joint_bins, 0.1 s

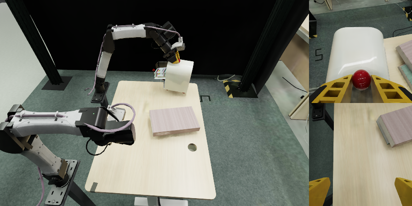R joints 7 87 84 -80 -40 -73, 263 -170 236, 1 65 -76, 99 -10 -7, 93. L joints 10 115 116 -51 15 16, 526 360 256, 67 -13 -73, -20 -98 0, 24. Camera 444 -575 836, -5 69 -72, 100 6 0

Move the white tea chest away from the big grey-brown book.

128 128 128 128 128 128 254 128 128 128 128 128 128 0
